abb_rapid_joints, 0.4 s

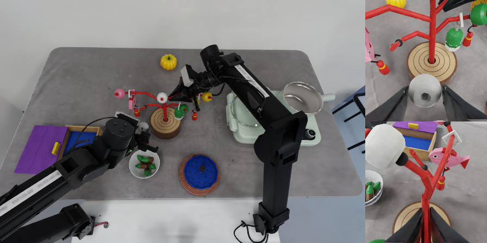R joints 22 123 116 -62 -57 -68, 390 14 202, -15 82 -55, 98 19 2, 8. L joints -44 62 48 -26 -14 -12, 272 110 198, 72 -31 -62, -41 -91 -1, 33. Camera 0 6 770, 46 -4 -89, -1 -100 4
T_ROB_R: MoveAbsJ [21.8,122.6,116.1,-62.1,-57.0,-68.1], vmax, fine, tool0;
T_ROB_R: g_MoveTo 7.7;
T_ROB_L: MoveAbsJ [-44.0,61.8,47.8,-25.6,-14.4,-11.7], vmax, fine, tool0;
T_ROB_L: g_MoveTo 32.8;

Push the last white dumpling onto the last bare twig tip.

T_ROB_R: MoveAbsJ [21.8,123.4,115.6,-63.2,-53.6,-68.0], vmax, fine, tool0;
T_ROB_R: g_MoveTo 0.0;
T_ROB_L: MoveAbsJ [-34.6,61.2,51.1,-26.6,-5.6,-4.7], vmax, fine, tool0;
T_ROB_L: g_MoveTo 29.9;
